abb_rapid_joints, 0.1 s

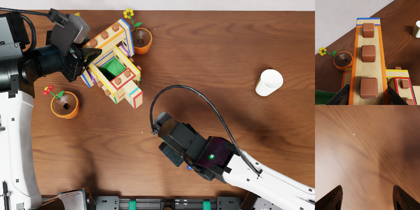R joints 58 74 50 -37 7 7, 193 -6 141, 37 32 -87, 73 -68 6, 50. L joints 9 83 91 -57 48 39, 361 185 362, 57 -65 -51, -75 -67 1, 31. Camera 24 31 901, 34 0 -94, 0 -100 0
T_ROB_R: MoveAbsJ [57.6,73.6,49.6,-37.4,7.4,6.6], vmax, fine, tool0;
T_ROB_R: g_MoveTo 49.8;
T_ROB_L: MoveAbsJ [9.4,83.0,91.2,-57.2,48.4,38.7], vmax, fine, tool0;
T_ROB_L: g_MoveTo 31.3;

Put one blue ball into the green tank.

T_ROB_R: MoveAbsJ [56.4,78.4,50.2,-50.1,2.9,7.7], vmax, fine, tool0;
T_ROB_R: g_MoveTo 49.5;
T_ROB_L: g_MoveTo 0.0;
